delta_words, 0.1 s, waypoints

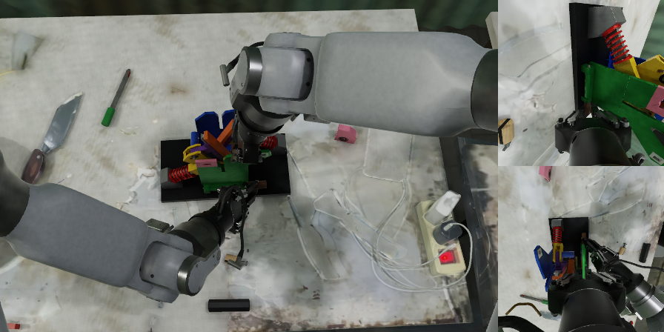R -27 845 333, -26 97 0, 5 1 -100, 5. L 12 967 324, 47 60 65, -5 -71 70, 13. Camera 996, 0 94 35, 100 0 0

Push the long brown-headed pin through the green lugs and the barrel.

R tipaway 0 open 14 L left 2 down 1 away 1 tipnear 1 open 4
